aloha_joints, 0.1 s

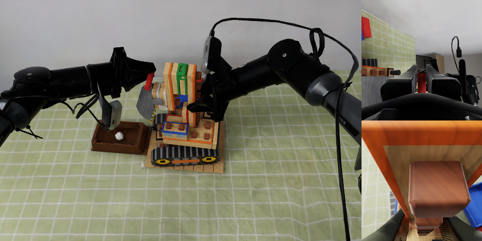R joints 19 108 -89 53 59 -80, 378 -3 222, 10 76 -64, 99 -13 1, 31. L joints 1 98 -72 94 -61 27, 414 94 287, 42 -87 -28, -4 -33 94, 12. Camera 13 -3 711, 54 5 -84, 1 -100 -5
[0.016, 1.708, -1.258, 1.647, -1.059, 0.465, 0.12, 0.330, 1.877, -1.561, 0.919, 1.026, -1.399, 0.31]

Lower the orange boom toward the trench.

[0.016, 1.708, -1.263, 1.651, -1.060, 0.459, 0.26, 0.329, 1.879, -1.565, 0.920, 1.034, -1.403, 0.27]
